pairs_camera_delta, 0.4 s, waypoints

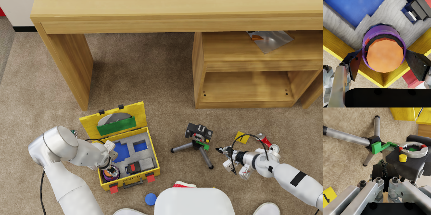R 271 204 1419, -55 -12 83, -59 -65 -48, 0. L -260 325 1477, 3 46 89, 83 48 -28, 71. Camera 1581, -1 -47 -88

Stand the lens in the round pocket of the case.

R: position x=+0 y=+0 z=+0 | L: position x=+0 y=+5 z=+10 rotation rx=-0.1 ry=+0.1 rz=-0.2 grip=-22
